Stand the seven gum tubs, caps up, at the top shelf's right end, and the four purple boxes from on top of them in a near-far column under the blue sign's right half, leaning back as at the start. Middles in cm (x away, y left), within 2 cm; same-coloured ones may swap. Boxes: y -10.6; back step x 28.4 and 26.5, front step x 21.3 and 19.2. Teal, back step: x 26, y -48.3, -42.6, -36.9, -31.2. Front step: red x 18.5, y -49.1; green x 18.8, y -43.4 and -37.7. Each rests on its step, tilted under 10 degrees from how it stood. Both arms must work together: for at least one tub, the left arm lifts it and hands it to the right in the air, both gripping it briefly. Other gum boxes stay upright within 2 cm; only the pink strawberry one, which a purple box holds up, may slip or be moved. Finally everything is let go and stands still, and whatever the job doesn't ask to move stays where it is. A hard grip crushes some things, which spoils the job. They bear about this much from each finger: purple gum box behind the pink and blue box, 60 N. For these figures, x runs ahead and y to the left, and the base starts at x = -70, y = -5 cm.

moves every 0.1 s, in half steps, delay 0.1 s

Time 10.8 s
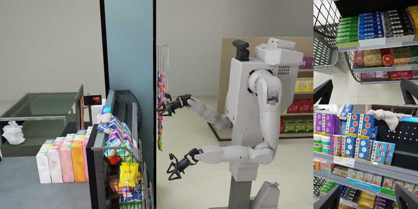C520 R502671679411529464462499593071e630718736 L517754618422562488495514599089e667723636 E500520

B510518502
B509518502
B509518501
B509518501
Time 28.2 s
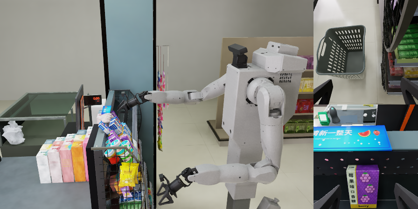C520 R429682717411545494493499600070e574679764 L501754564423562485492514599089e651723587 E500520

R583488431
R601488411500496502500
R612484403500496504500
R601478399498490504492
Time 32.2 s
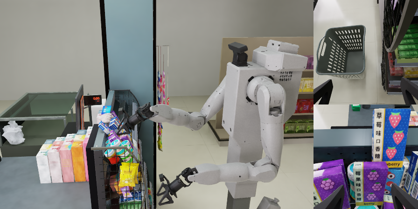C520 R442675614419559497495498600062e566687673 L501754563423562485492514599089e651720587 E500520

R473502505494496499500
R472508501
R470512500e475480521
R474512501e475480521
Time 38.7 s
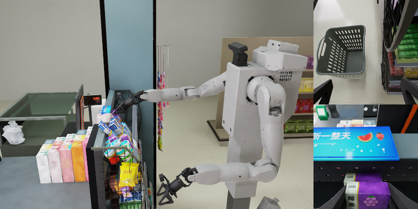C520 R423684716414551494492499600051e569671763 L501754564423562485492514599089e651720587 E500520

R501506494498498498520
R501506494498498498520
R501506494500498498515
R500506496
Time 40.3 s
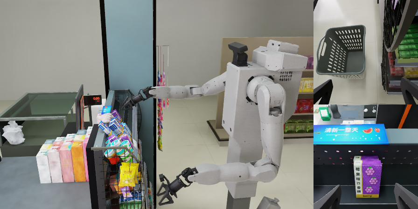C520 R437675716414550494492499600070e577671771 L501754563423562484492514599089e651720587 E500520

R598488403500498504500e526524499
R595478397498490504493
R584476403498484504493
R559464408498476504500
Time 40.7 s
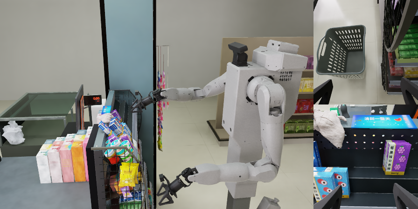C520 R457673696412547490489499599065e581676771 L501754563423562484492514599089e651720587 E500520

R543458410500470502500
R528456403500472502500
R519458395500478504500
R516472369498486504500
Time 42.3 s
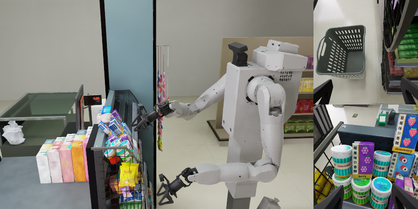C520 R464666607416545470469504595063e560686709 L501754563423562485492514599089e651720587 E500520

R418496494485506488500
R428508499493504487500
R443518491499500488500
R465514486501498490500
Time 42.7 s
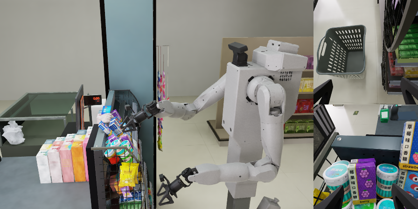C520 R449668605418549470472513595063e555682700 L501754563423562484491514599089e651720587 E500520

R482508486501498492500e493486475
R491504493e500494484
R499500494
hold
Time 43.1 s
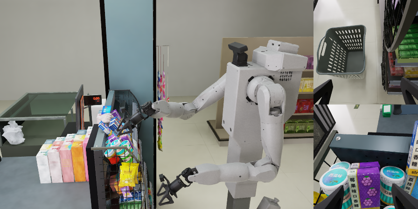C520 R445670602421553469471514595063e554679696 L501754563423562484491514599089e651720587 E500520

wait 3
R500498504
R500498502
R500496502
hold
hold
R494500497500496498500
R489502493502494496500
R481506490507490493500
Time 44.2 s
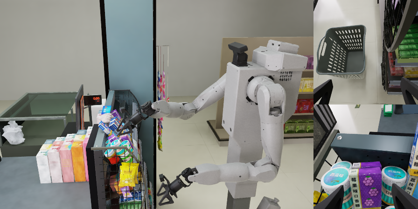C520 R445671601422554467470514594063e553679696 L501754563423562484491514599089e651720587 E500520

R476504485507488493500
R474506483505490491500
R472512484505496489500e471454488
R474516483503498488500e472450484
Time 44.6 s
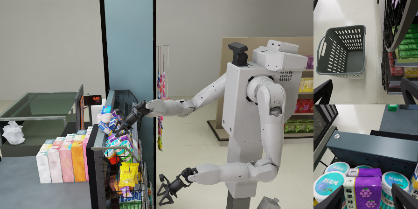C520 R440673600428560465465512593063e550673694 L501754563423562484491514599089e651720587 E500520

R471512486505498489500
R472510495505500491500
R476512499505502493500
R488512499502502496479e486472502
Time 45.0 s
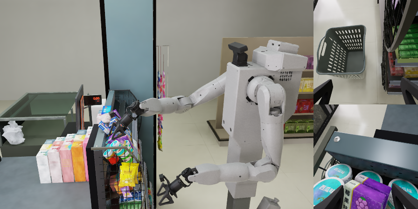C520 R435675596433566465464513592063e545665691 L501754563423562484491514599089e651720587 E500520

R496508502502500498479e486476514
R497506512502500498488
R494512515
R498504518504504500500
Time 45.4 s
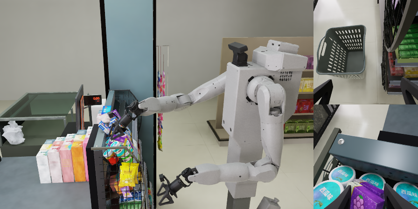C520 R435675594434566464463513592043e543662691 L501754563423562484491514599089e651720587 E500520

R501496524504504502500e492490531
R513484530503504506500e494496548
R517470538503504510500
R533458544500506516500
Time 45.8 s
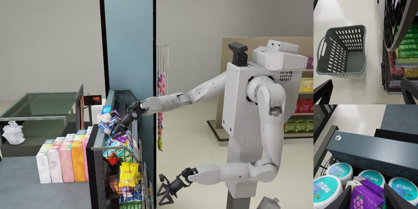C520 R437674598432565467465510593042e543662696 L501754563423562484491514599089e651720587 E500520

R551452541498504520500
R574464535497502522500
R586478537499504524500
R599492528499504526500
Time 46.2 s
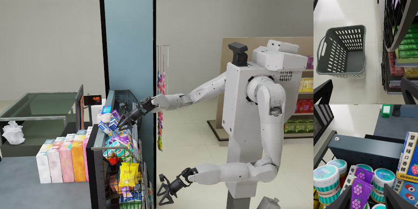C520 R445665605423556470467506594042e545668707 L501754563423562484491514599089e651720587 E500520

R604500519499504526500
R588504519498502518500
R567500528499500512500e567580510
R539502559499500506500e561562530
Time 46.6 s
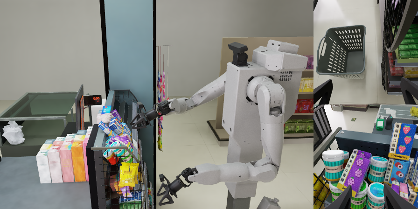C520 R464663612412540473470500595042e555680718 L501754563423562484491514599089e651720587 E500520

R529512574e549540558
R511514606500494498500
R493508640
R486502664500498496500e547494629
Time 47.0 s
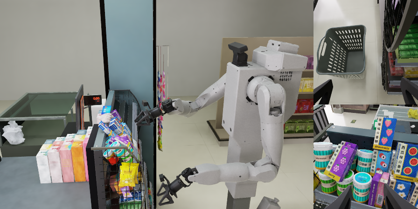C520 R468665626412539471468500595042e564687729 L501754563423562484491514599089e651720587 E500520

R489504672501500494500e555490628
R492518668503506490500
R495524657504508484500
R490516652504512482500
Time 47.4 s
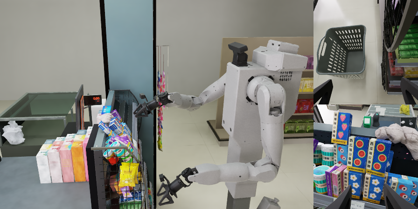C520 R465666658414543473471501596042e572685750 L501754563423562484491514599089e651720587 E500520

R484510649504516482500
R484512645504516480500
R484514645502516480500e525444580
R483518639504518480500e521434579
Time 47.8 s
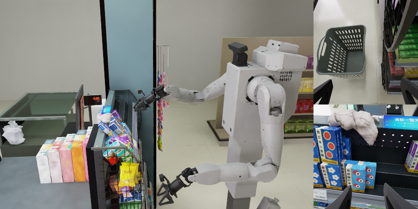C520 R462668686418554482481502598042e578679765 L501754563423562484491514599089e651720587 E500520

R482508635504518482500
R465498609503514490500
R454502579503508494500e492448531
R436516545e471452511
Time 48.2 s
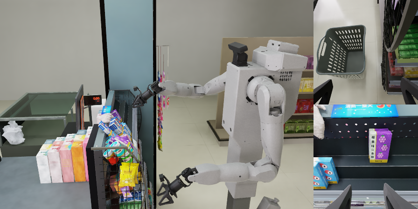C520 R457672711423564493492501600042e581670776 L501754563423562485492514599089e651720587 E500520

R417510535
R418502533500506504500
R437518503
R466532482e477480491
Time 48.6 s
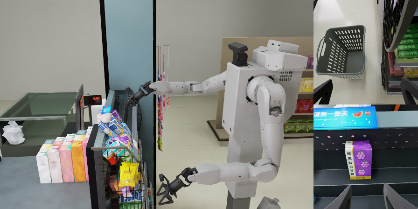C520 R442675720423564496495500600042e576665775 L501754564423562485492514599089e651720587 E500520

R482532482e486476500
R490500497
R486472512
R493480507
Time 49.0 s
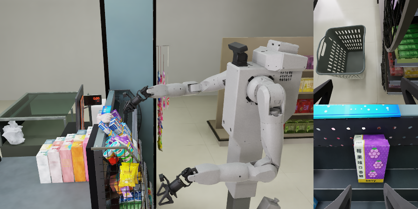C520 R440684715425566493492502600042e573664774 L501754563423562485492514599089e651720587 E500520

R498492500
R500494496
R500496496
R500496498
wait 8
B497505500
B494508500
B490511500
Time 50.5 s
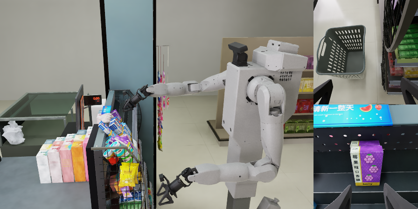C520 R439681717424565494493502600042e573663774 L501754563423562485492514599089e651720587 E500520

B488514500
B486514500
B486514500
B486514500
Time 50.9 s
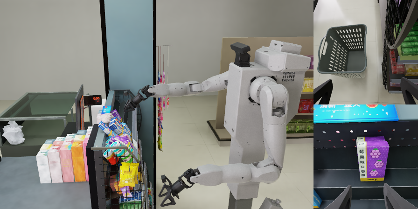C520 R442681714424565494493502600042e576663771 L504754561423562485492514599089e654720585 E500520

B486514500
B486514500
B486514500
B486514500
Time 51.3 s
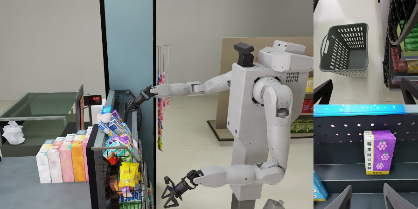C520 R446681711424565494493502600042e580663768 L508754558423562485492514599089e658720582 E500520

B486515500
B486515500
B486515500
B486514500
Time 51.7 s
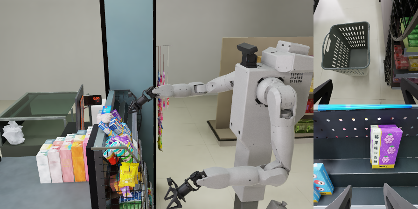C520 R450681708424565494493502600042e584663765 L512754554423562485492514599089e662720578 E500520

B486514500
B486514500
B486514500
B486514500
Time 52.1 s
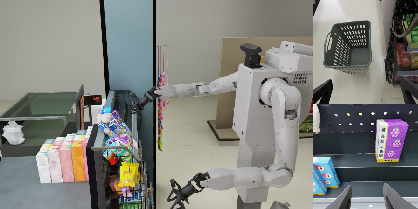C520 R453681705424565494493502600042e587663762 L516754552423562485492514599089e665720576 E500520

B486514500
B486514500
B486514500
B486514500
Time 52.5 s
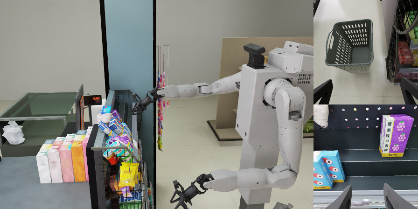C520 R457681702424565494493502600042e591663759 L520754549423562485492514599089e669720573 E500520

B486514500
B486514500
B486514500
B489511500
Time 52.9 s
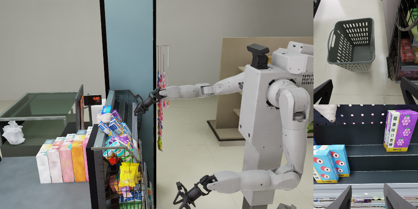C520 R461681699424565494493502600042e595663756 L523754545423562485492514599089e673720569 E500520

B493508500
B496504500
hold
hold
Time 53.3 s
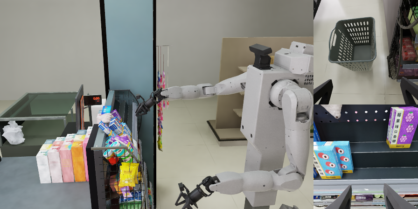C520 R464681697424565494493502600042e598663754 L526754543423562485492514599089e676720567 E500520

hold
R501496490500498500527
R502492480500496502527
R505486456499494508515
R508478434499492512500
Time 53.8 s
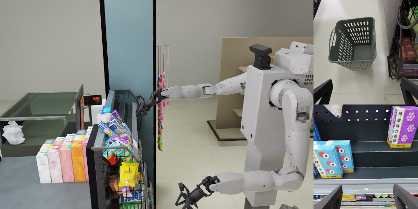C520 R464681696423564494493501600067e598663753 L526754543423562485492514599089e676720567 E500520

R514474401498488514500e486500484
R516470381498486516500e481506474
R514460363498488518500
R512454352498492520500
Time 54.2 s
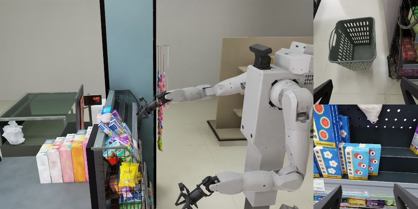C520 R467678678418556488485500599068e595665749 L526754543423562485492514599089e676720567 E500520

R511464340497494512500
R509474336495496505500
R503474341496500502500
R496474348494504499500e452534365
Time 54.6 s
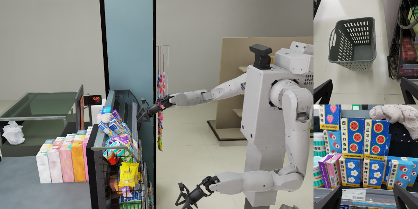C520 R468672653415550486484500599068e588670737 L526754543423562485492514599089e676720567 E500520

R492480360496508498500e458532358
R495486358496510496500e461526350
R495492356497510494500e501576287
R495488356495510491500e526588247
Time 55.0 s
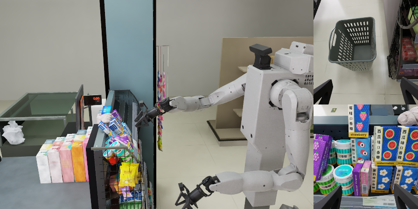C520 R467669629414550489488501599068e581676713 L526754543423562485492514599089e676720567 E500520

R488494360493514487500e545582207
R486514349494518479500e553560176
R476526348496522469500e555528154
R466530349494526463500e551490138
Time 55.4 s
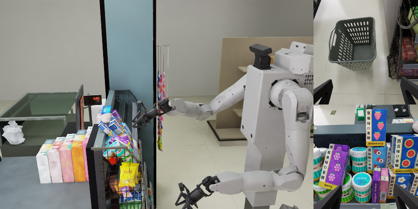C520 R465665619414550491491502600068e581682695 L526754543423562485492514599089e676720567 E500520

R452538359493528455500e543452141
R443552366494530447500e532414151
R442568374494526447500e518398194
R444582379494522447500e503384237
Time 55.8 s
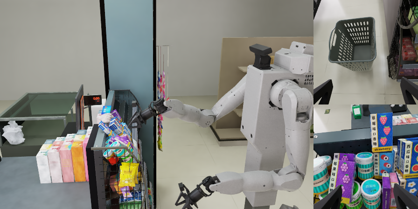C520 R458664613416554497500505600068e582682671 L526754543423562485492514599089e676720567 E500520

R453586384496516451500e497388286
R465588391497510457500e494398332
R482572401498504466500e497418375
R498548419499500478500e500442415
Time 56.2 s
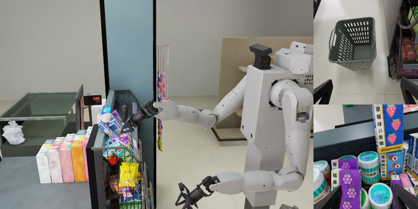C520 R450671607425566504511506599068e581674652 L526754543423562485492514599089e676720567 E500520

R507518444499498490500e501468456
R505494476
R498496502
R495496507
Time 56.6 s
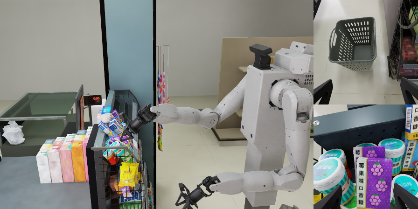C520 R451675596430571502510506599068e581668641 L526754543423562484491514599089e676720567 E500520

R497498508
R497496506
R497496506
hold
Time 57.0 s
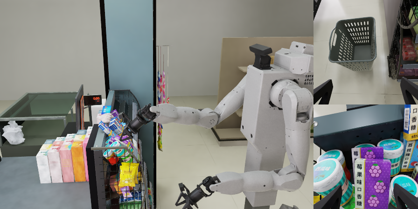C520 R451676597430571503510506599068e581668642 L526754543423562484491514599089e676720567 E500520

hold
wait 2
R496500502502500500500
R490504503504502502500
R483506506507504505500
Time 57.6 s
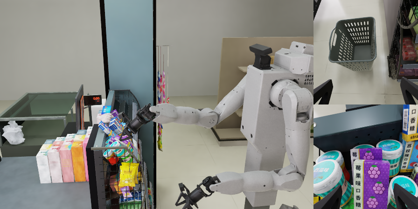C520 R450676597430571503510506599068e581667642 L526754543423562484491514599089e676720567 E500520

R481510508509506507500
R479514506507506505500
R479514506508504503500e482478514
R481512504506502503500e482480516
